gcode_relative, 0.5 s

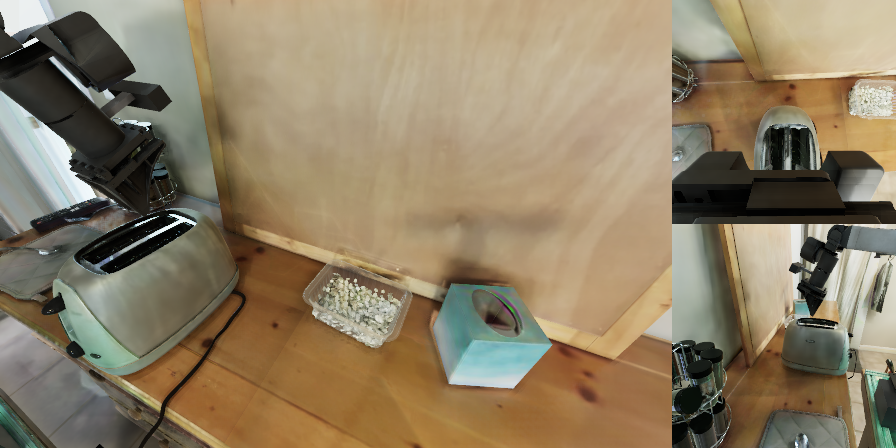R 341 -87 234, 43 -2 -90, 0 -100 2, 36. Camera 157 -526 466, 75 34 -57, 44 -89 5

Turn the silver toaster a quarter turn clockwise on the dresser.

G91 G1 X0.1 Y-5.0 Z-1.4 A-0.1 B1.8 C0.1 S35.6
